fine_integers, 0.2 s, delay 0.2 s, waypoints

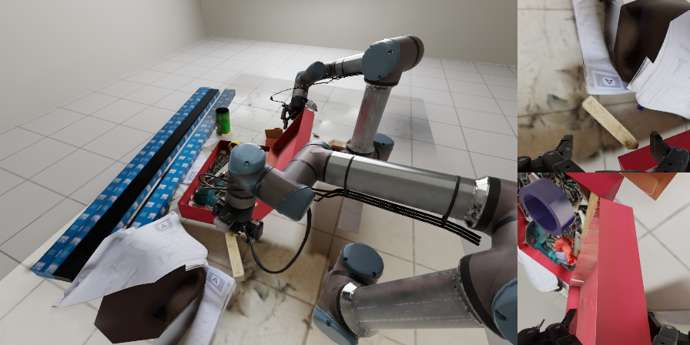R 393 -238 223, -14 83 -54, -76 -44 -48, 77. L 355 401 250, 17 -2 -98, 98 -7 18, 87. Camera 110 769 872, 31 -68 -66, -91 -42 0
39292,-23752,22267,-20452,8553,6441,7722,35530,40146,24978,22003,20455,1756,8745

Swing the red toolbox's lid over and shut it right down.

43441,-23750,24894,-19286,11832,8095,7064,35593,40205,25024,22048,20514,1734,8760
